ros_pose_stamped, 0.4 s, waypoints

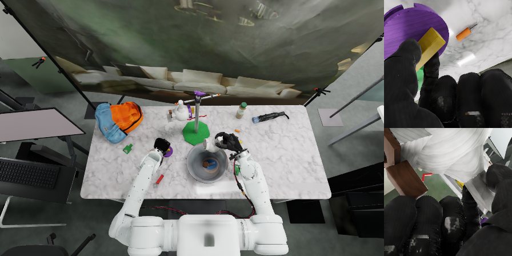R 453 -89 297, -2 99 -10, -99 -3 -11, 20, tips -20 -149 180, -16 -169 173, -14 -128 91, -2 -131 77, 6 -133 70. L 469 212 97, -7 -27 -96, 100 4 -8, 10, tips -24 154 192, -10 158 185, -29 126 96, -17 127 82, -2 122 75. Camera 47 55 1313, 43 -1 -90, -1 -100 0
right_pose: {position: {x: 0.4527, y: -0.0894, z: 0.2968}, orientation: {x: -0.559, y: 0.488, z: 0.452, w: 0.495}}
right_gripper: {position: 0.0202}
right_thumb: {thumb_x: -0.0199, thumb_y: -0.1492, thumb_z: 0.1805}
right_index: {index_x: -0.0160, index_y: -0.1694, index_z: 0.1735}
right_middle: {middle_x: -0.0136, middle_y: -0.1280, middle_z: 0.0911}
right_ring: {ring_x: -0.0021, ring_y: -0.1310, ring_z: 0.0771}
right_little: {little_x: 0.0061, little_y: -0.1326, little_z: 0.0703}
left_pose: {position: {x: 0.4690, y: 0.2120, z: 0.0969}, orientation: {x: 0.680, y: 0.719, z: -0.121, w: 0.069}}
left_gripper: {position: 0.0101}
left_thumb: {thumb_x: -0.0243, thumb_y: 0.1538, thumb_z: 0.1918}
left_index: {index_x: -0.0099, index_y: 0.1585, index_z: 0.1849}
left_middle: {middle_x: -0.0289, middle_y: 0.1262, middle_z: 0.0964}
left_ring: {ring_x: -0.0171, ring_y: 0.1270, ring_z: 0.0817}
left_little: {little_x: -0.0021, little_y: 0.1223, little_z: 0.0748}

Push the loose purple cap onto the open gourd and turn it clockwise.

right_pose: {position: {x: 0.4433, y: -0.0718, z: 0.3142}, orientation: {x: -0.626, y: 0.516, z: 0.381, w: 0.443}}
right_gripper: {position: 0.0000}
right_thumb: {thumb_x: -0.0205, thumb_y: -0.1498, thumb_z: 0.1803}
right_index: {index_x: -0.0161, index_y: -0.1697, index_z: 0.1736}
left_pose: {position: {x: 0.4617, y: 0.1461, z: 0.1576}, orientation: {x: 0.567, y: 0.728, z: -0.327, w: 0.206}}
left_gripper: {position: 0.0000}
left_thumb: {thumb_x: -0.0244, thumb_y: 0.1540, thumb_z: 0.1917}
